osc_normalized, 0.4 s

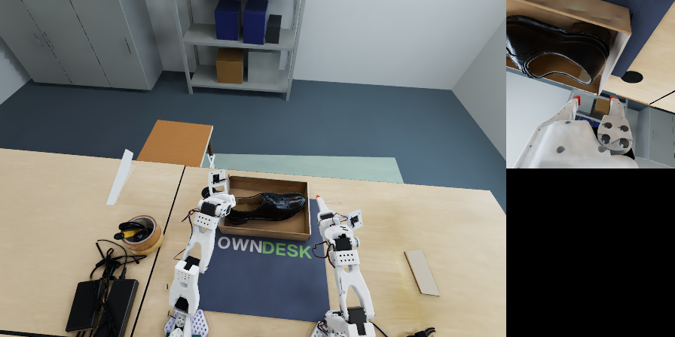R 270 -151 155, 76 6 -65, -61 -28 -74, 64. L 304 124 135, 62 -14 -77, -11 96 -27, 37. Camera -76 33 766, 63 2 -78, 7 -100 3

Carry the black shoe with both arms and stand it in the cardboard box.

[-0.217, -0.237, -0.071, -0.010, 0.084, -0.222, -0.11, -0.080, 0.024, 0.127, -0.014, -0.056, -0.001, 0.34]
